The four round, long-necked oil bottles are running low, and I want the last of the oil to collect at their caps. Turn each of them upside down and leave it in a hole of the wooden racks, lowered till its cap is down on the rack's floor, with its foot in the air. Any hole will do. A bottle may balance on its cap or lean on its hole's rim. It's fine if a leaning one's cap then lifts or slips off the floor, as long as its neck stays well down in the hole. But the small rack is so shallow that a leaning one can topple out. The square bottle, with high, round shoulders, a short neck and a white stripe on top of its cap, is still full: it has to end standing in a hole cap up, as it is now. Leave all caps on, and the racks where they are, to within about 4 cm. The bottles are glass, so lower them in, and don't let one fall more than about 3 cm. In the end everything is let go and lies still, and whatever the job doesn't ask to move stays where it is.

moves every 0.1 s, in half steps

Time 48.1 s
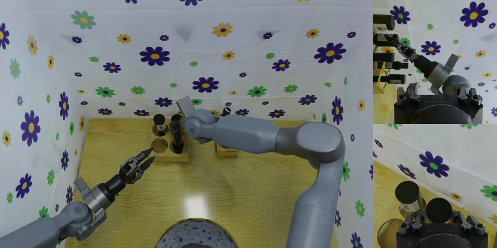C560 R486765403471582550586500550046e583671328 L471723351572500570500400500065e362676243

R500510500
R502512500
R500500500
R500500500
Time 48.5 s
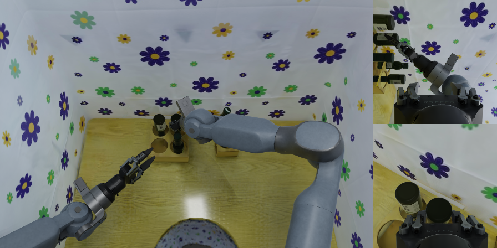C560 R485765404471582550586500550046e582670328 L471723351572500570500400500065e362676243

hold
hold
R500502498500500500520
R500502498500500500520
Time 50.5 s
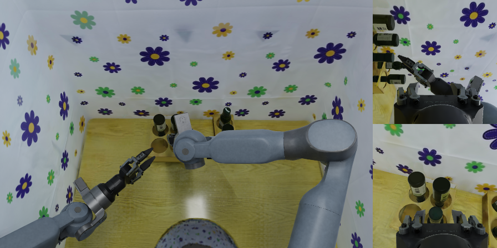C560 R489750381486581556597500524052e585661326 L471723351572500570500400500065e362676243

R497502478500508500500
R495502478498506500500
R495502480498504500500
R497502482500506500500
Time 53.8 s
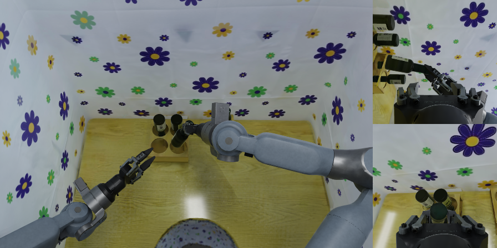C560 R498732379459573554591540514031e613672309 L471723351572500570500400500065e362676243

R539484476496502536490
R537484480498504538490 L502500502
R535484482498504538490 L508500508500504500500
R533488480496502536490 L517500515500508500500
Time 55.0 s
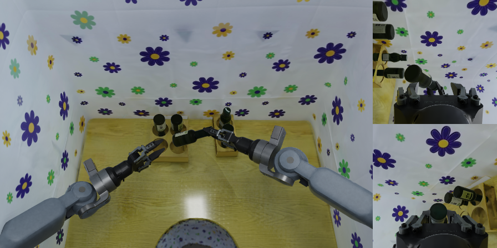C560 R513725371422532554542591505031e637684271 L479724358581500559500400501065e362685253

R512498497497504522490 L510496509
R510492496497502530490 L511496511
R512502497497502522490 L508496508
R512502499497504524490 L506496508
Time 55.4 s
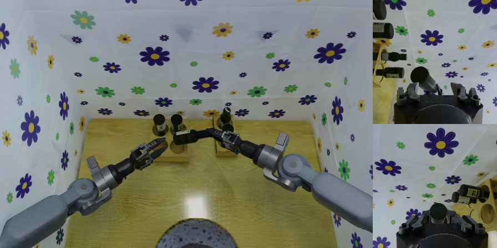C560 R514724371419519555525597504031e638685268 L480724360582500558500400501065e363686255

R508494500496504534490 L506496508
R510502500494504536490e498532494 L506496508
R506502500496502536490e494538500 L504496506
R502502500497502522490 L504496504
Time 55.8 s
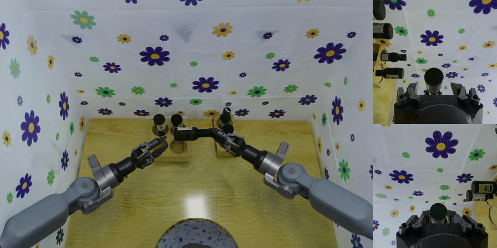C560 R516724370417501556501600500031e637690267 L481724361582500558500400501065e363687256

R502504502 L504496502
R500494502 L502496502
R498494500 L502496502
R498494500 L502496502
R498494500
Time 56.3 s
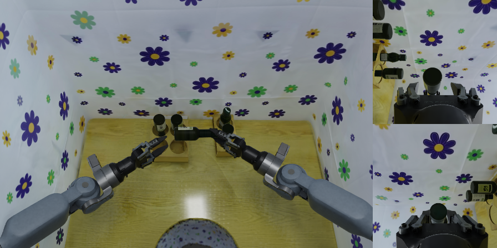C560 R516724370418500557500600500031e637690268 L481723361582500558500400501065e363687256

R498496500
hold
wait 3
L514500507
L527502517
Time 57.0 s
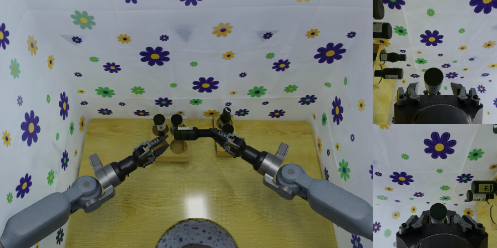C560 R516724370418500557500600500031e637690268 L483724362582500558500400501065e363688258

L545500528
L554502537
L541500526
L529500523
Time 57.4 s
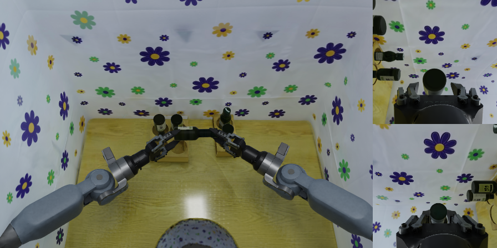C560 R516724370418500557500600500031e637690268 L492724368582500558500400501065e366695267

L529502527
L523498517502498498460e513530515
L504500506502498500460e504522498
L498506498498500500460
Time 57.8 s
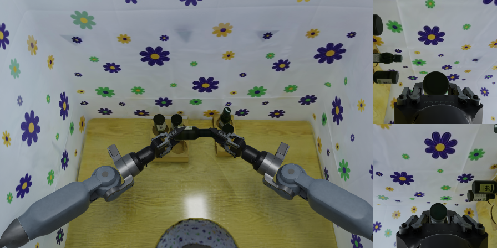C560 R516723370418499557499600500031e637691268 L496724371581499558499400500047e368699269

L500502500500500500460
L500502500500500500460
Re500510492 L500502500500500500460
R502502500500500500535e500512492
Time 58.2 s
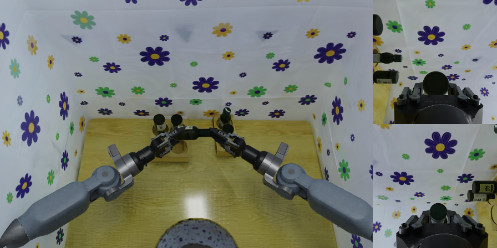C560 R516723370418499557499600500033e637691267 L496724371581499558499400500047e368699269

R502502500500500500535
R514502491500500500531
R525506483500500498513 L502496500
R542506468 L494498502500500504490e500506490
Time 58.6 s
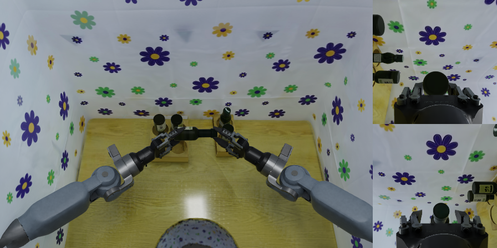C560 R519723368418499557499600501065e638689264 L495725371581500558500400501047e368699269

R550506455 L488500503500500510490e495502486
R538508466 L488498503502500508490
R523506477 L474500507503502518490
R517504479 L457508514503504530490
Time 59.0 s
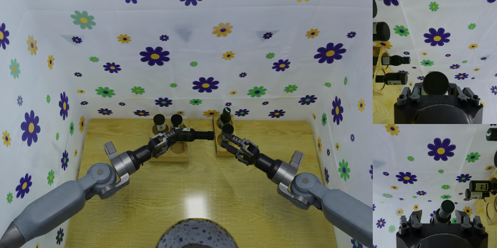C560 R526723363418499557499600501065e640684257 L492727371582510557512401500047e367698267

R511506485 L443500525506502536490
R502506492 L445504523504502538490
R498504496 L447504523506504538490
R500506498 L449504523506504538490
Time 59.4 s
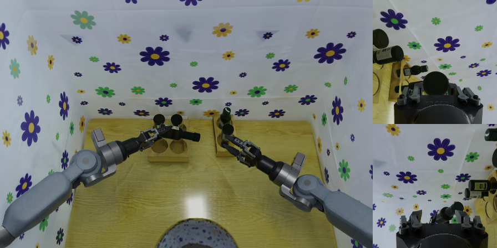C560 R527723361418499557499600501065e640683256 L481729375578531555538408497047e365692265

R500506498 L451508524506502538490
L455508522506502540490
L459510522504502540490
L463508522506504538490e505508518
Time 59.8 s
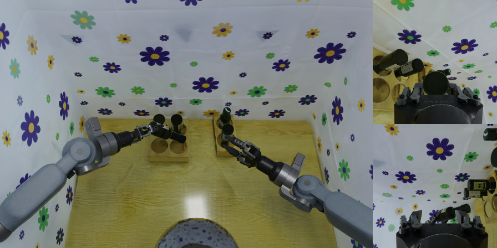C560 R527724361418499557500600501065e640683255 L472733379567551554564423493047e365690267

L467512520506504536490e507510522
L467518520504502536490
L471520517504502538490
L471520519504504538490
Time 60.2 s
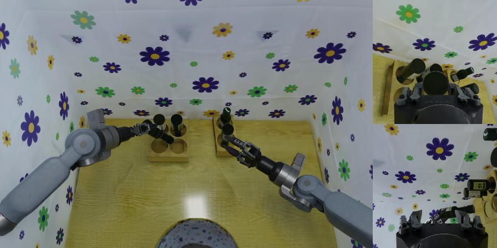C560 R527724361418500557500600501065e640683255 L465738382552566554582444490047e367691272

L475528517504504538490
L477530517504504540490
L494540510504504540490
L508544508504504538490
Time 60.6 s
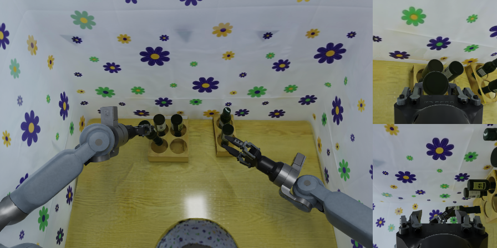C560 R527724361418500557500600501065e640683255 L461746385532577555595470487047e371693281

L526552499502504534490e531504563
L530548499503504528490e533500558
L526538499503504524490
L512520499501502514490
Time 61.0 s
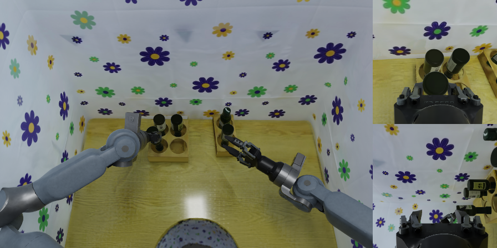C560 R527724361418500557500600501065e640683255 L466755384518581555598489484047e377694292

L510516502502500508490
L502520504502498508490
L508526498500500508490e511488521
L504520502500500508490e509480520
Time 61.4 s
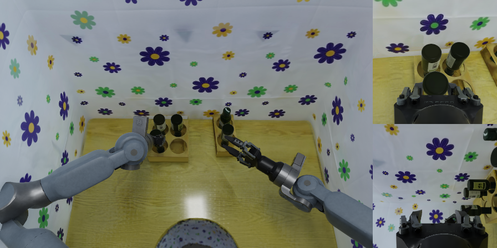C560 R527724361418500557500600501065e640683255 L468760384514582556598494484047e380694295

L502510506502500506490
L502510504502500506490
L500512502
L502514500500500504490
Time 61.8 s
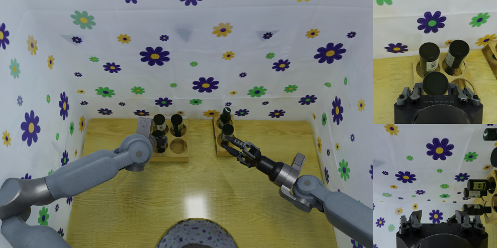C560 R527724361418500557500600501065e640683255 L469762384512582556599498483047e381693298

L500512502e507486514
L500506502e505484512
L498496504
L498496504
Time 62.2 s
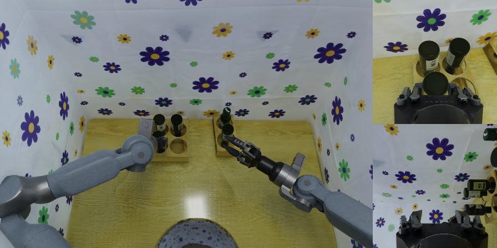C560 R527724361418500557500600501065e640683255 L469763384511582556599499483047e382692299

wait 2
L498504502
L498508500
L500512500
L500512500
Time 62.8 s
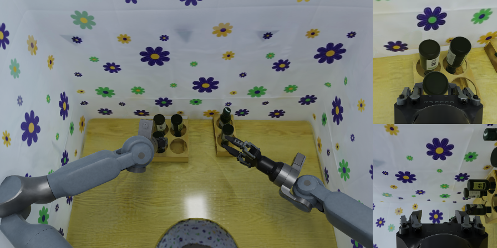C560 R527724361418500557500600501065e640683255 L469765384511582556599499483047e382692299

L500512500e504490508
L498512500e502488508
L500500500
L500500500
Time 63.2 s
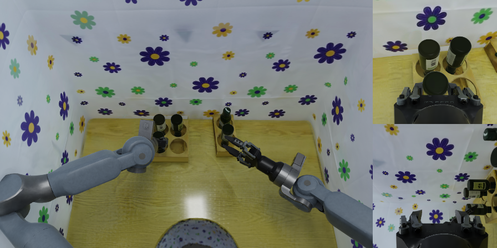C560 R527724361418500557500600501065e640683255 L469765385511582557599498483047e382691300

hold
hold
L498500500500500500520
L498500500500500500520
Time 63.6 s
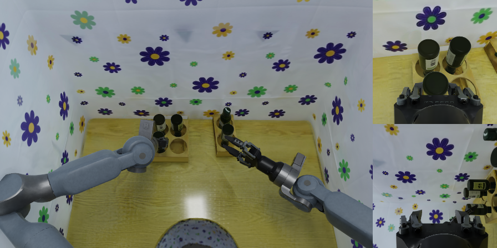C560 R527724361418500557500600501065e640683255 L469765385511582557599498483054e382690300

L498500500500500500518
L498502498500500500506
L498492492
L497482488
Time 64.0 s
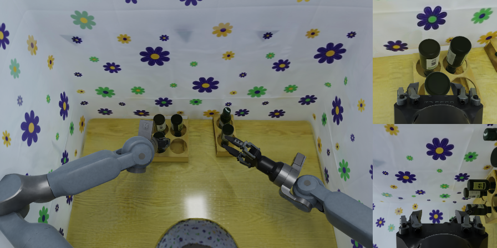C560 R527724361418500557500600501065e640683255 L469764384511582557599499483065e381690299

L497456474e485472489
L494438464e479464481
L490424458
L486424453
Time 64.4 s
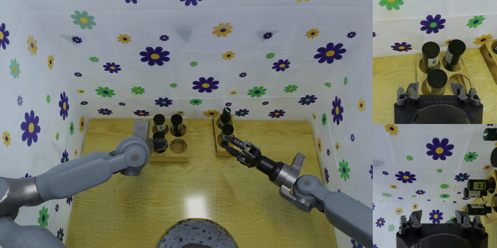C560 R527724361418500557500600501065e640683255 L467754378510582556599498484065e378684296

L480418453
L476420453
L487450473
L498484492
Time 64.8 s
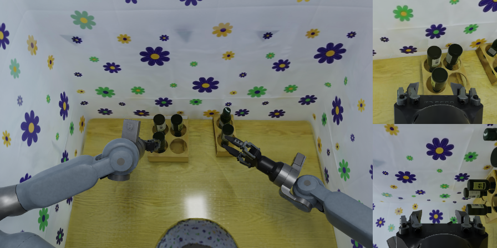C560 R527724361418500557500600501065e640683255 L463740370511581557599498484065e373679288

L502502496
hold
hold
hold
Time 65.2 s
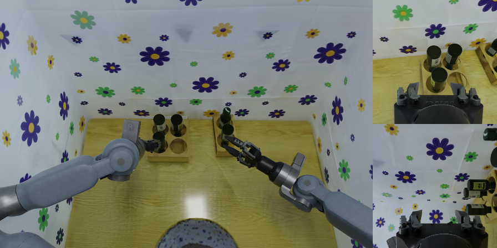C560 R527724361418500557500600501065e640683255 L463740370511581557599498483065e373679288

hold
hold
hold
hold
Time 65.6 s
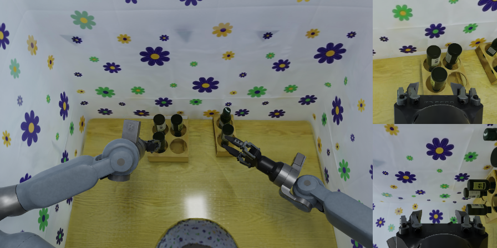C560 R527724361418500557500600501065e640683255 L463740370511582557599498483065e373679288

hold
hold
hold
hold
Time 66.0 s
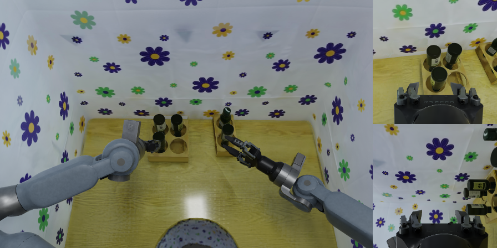C560 R527724361418500557500600501065e640683255 L463740370511582557599498483065e373679288

done
